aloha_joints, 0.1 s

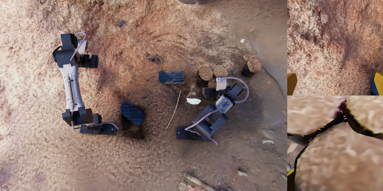R joints -42 71 30 -17 -34 -41, 265 -393 83, 70 12 -70, 16 -99 0, 94. L joints 13 77 99 -85 7 13, 274 325 308, 46 -2 -89, -1 -100 1, 94. Camera -260 -5 1227, 37 2 -93, 6 -100 0
[0.232, 1.352, 1.724, -1.481, 0.127, 0.219, 1.00, -0.732, 1.240, 0.528, -0.298, -0.586, -0.718, 1.00]

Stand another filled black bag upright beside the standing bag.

[0.232, 1.352, 1.724, -1.481, 0.127, 0.219, 1.00, -0.668, 1.307, 0.537, -0.216, -0.521, -0.626, 1.00]
